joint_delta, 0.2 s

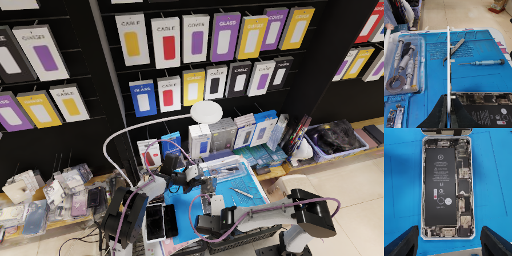R joints 71 92 52 -42 32 74, 176 -68 73, 54 -5 -84, -8 -100 1, 55. L joints -32 113 69 -2 53 38, 321 -48 122, -7 -90 -44, -100 6 4, 2. Camera -139 99 1000, 66 -14 -74, -21 -98 0

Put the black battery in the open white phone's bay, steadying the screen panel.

R498490499494479490499 L500500500500500500499
